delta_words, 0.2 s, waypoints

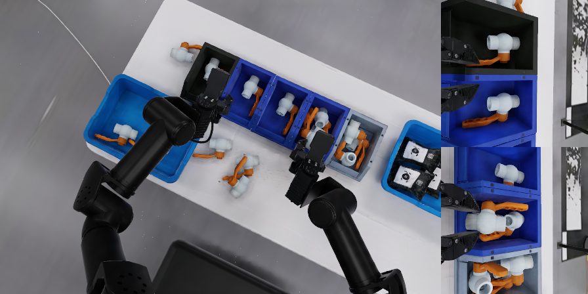R 268 1332 257, 26 80 54, 90 0 -43, 37. L 4 1345 418, 25 82 52, 90 0 -43, 36. Camera 1410, 0 98 19, 100 0 0

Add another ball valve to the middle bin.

R up 37 near 4 tipaway 0 open 1 L near 2 tipaway 0 open 8
